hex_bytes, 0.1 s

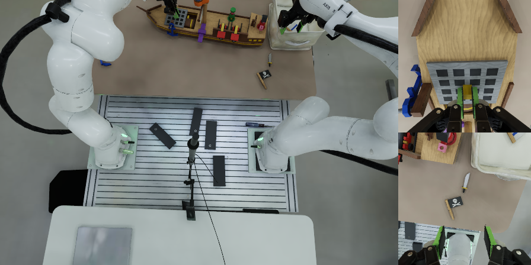R 371 750 617, 0 100 0, 99 0 15, 62. L -107 928 851, 26 96 -5, 20 0 98, 15. Camera 1003, 1 97 25, 100 -1 0

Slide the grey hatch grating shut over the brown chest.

800800800800800800483777804825800800800FEA
